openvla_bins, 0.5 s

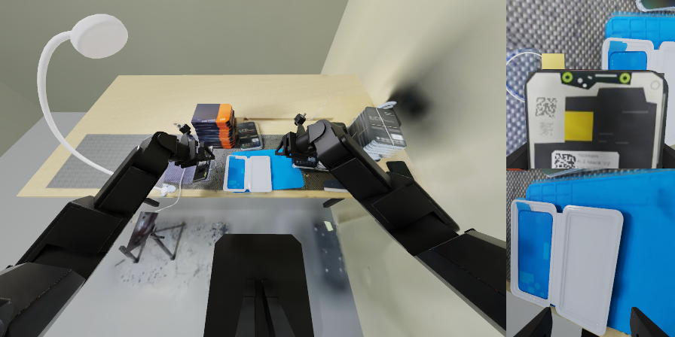R 109 -55 517, -50 22 84, 87 14 48, 49. L -182 -35 542, 49 19 85, 86 -24 -45, 70. Base. Camera 561, -1 -49 -87

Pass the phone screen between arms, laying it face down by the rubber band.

136 128 136 135 184 85 89 99 136 157 131 68 164 150 128 128 128
